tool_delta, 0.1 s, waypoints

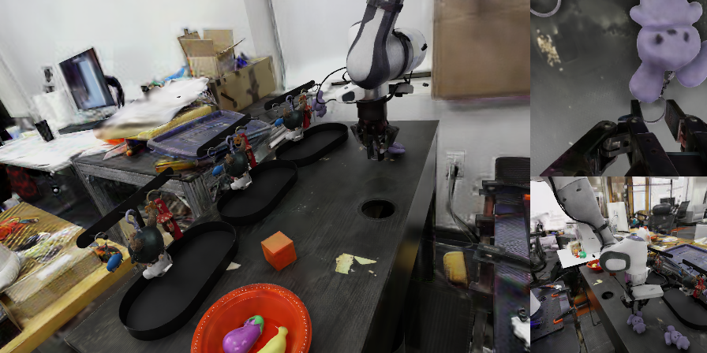R 219 425 800, 1 100 -3, 62 -3 -78, 29. Camera 449, -11 46 88, 97 22 0

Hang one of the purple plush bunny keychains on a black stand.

R421520498503501510472
